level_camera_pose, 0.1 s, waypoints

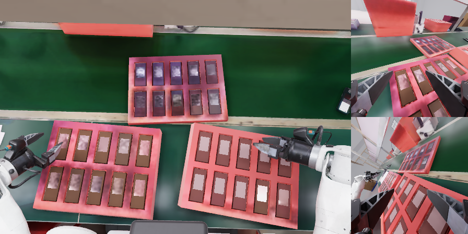R 294 917 230, -81 44 38, 58 70 42, 80. L -428 916 240, 44 57 69, 88 -13 -45, 80. Camera 1067, 0 94 34, 100 0 0
R573729307419544538558570542080 L393729310544557569588487455080

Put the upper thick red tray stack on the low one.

R566730305419544537557571541080 L392731308547557567587484453080
